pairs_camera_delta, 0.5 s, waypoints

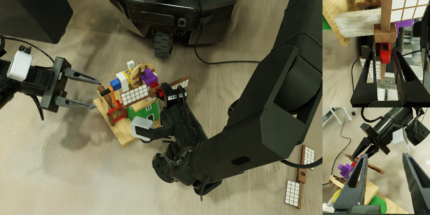R -139 -28 461, 98 22 -5, -22 96 -18, 44. L 9 -43 564, -32 -65 69, -3 -72 -69, 20. Camera 642, 0 -58 -82

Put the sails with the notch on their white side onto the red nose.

R: position x=+0 y=+0 z=-1 rotation rx=+0.4 ry=+0.2 rz=-0.1 grip=+1 | L: position x=-4 y=-5 z=+5 rotation rx=+0.5 ry=+0.4 rz=-0.2 grip=-20
